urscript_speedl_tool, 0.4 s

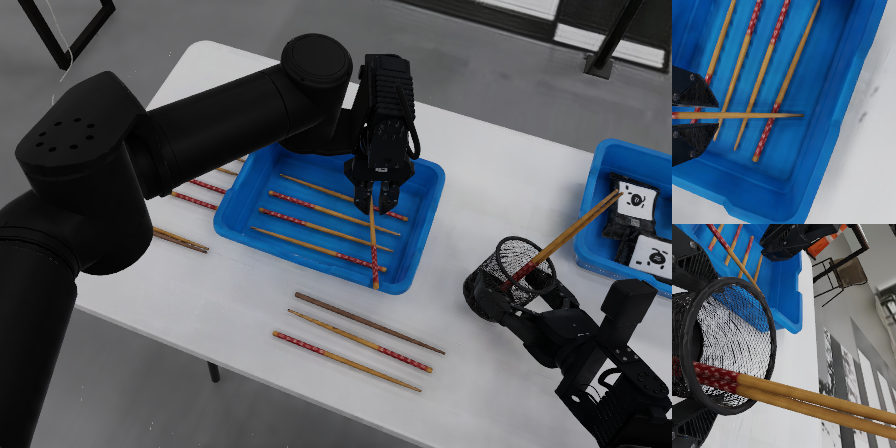R 240 741 309, -35 41 84, 91 36 20, 86. L 58 730 415, 0 100 0, 100 0 -1, 17. Camera 835, 0 89 46, 100 0 0

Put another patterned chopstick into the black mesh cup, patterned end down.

speedl(in_tool([0.000, 0.000, 0.000, 0.00, 0.00, 0.00]), a=5) # right
rq_move(148) # right
speedl(in_tool([-0.002, 0.001, 0.088, 0.00, 0.00, 0.00]), a=5) # left
rq_move(214) # left
